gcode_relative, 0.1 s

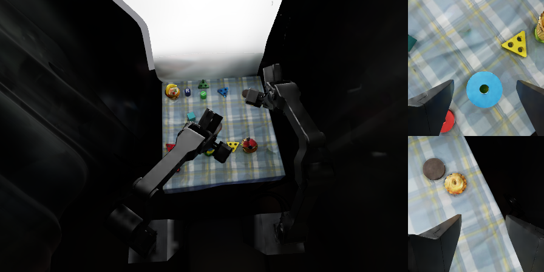R 483 -246 110, 37 -16 -91, -38 -92 0, 47. L 334 1 112, 33 -25 -91, -62 -79 -1, 65. Camera 51 33 875, 38 -1 -93, -5 -100 -1

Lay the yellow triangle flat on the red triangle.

T1 G91 G1 X0.0 Y0.0 Z0.0 A0.0 B0.0 C0.0 S47.6
T2 G91 G1 X1.8 Y-8.3 Z-4.1 A0.6 B0.2 C-4.4 S65.2
